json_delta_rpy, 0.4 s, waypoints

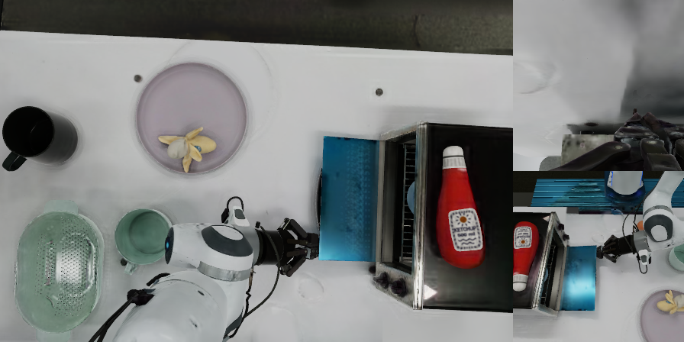R 371 -170 32, -3 -84 -54, 100 -4 -1, 0. Camera 491 34 1054, 5 -4 -100, 2 -100 4

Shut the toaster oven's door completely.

{"arm": {"position": {"x": 1.8, "y": -5.1, "z": 47.0}, "rotation": {"roll": 0.1, "pitch": -0.3, "yaw": 0.4}}}
